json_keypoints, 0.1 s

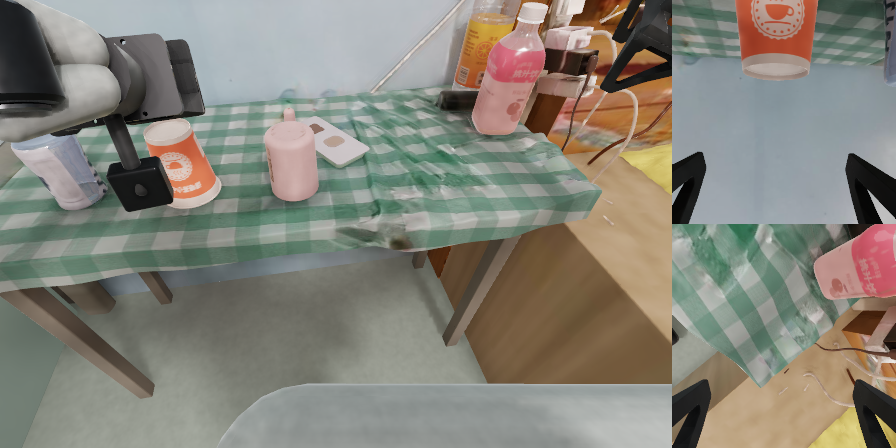R 475 -270 200, 41 14 -90, 84 -45 31, 89. L 414 276 184, 82 28 -51, -32 95 1, 88. Base. Camera 64 60 345, 69 1 -72, 0 -100 0
{"right": {"points": [426.4, -287.6, 308.2, 429.3, -245.8, 183.2, 521.0, -294.9, 216.7]}, "left": {"points": [316.0, 242.2, 244.3, 396.5, 327.0, 184.0, 431.3, 224.8, 183.3]}, "base": [0.0, 0.0, 0.000]}

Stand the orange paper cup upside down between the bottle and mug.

{"right": {"points": [426.1, -287.6, 308.4, 429.0, -245.7, 183.5, 520.7, -294.9, 216.9]}, "left": {"points": [315.8, 242.2, 243.5, 395.9, 327.8, 182.9, 431.2, 223.8, 182.0]}, "base": [0.0, 0.0, 0.001]}
